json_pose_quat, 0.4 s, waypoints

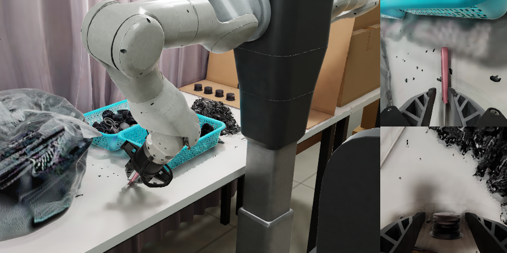R 245 -290 23, -4 20 -98, 97 26 1, 54. L 204 298 19, 65 -4 -76, -72 -38 -59, 16. Camera -642 973 626, 63 -67 -39, -72 -69 1
{"right": {"position": [0.245, -0.290, 0.023], "rotation": [0.079, -0.604, -0.790, -0.066], "gripper": 0.054}, "left": {"position": [0.204, 0.298, 0.019], "rotation": [0.175, -0.775, 0.529, -0.297], "gripper": 0.016}}

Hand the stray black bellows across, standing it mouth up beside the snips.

{"right": {"position": [0.244, -0.290, 0.015], "rotation": [0.079, -0.605, -0.789, -0.065], "gripper": 0.055}, "left": {"position": [0.205, 0.298, 0.027], "rotation": [0.176, -0.775, 0.529, -0.297], "gripper": 0.032}}
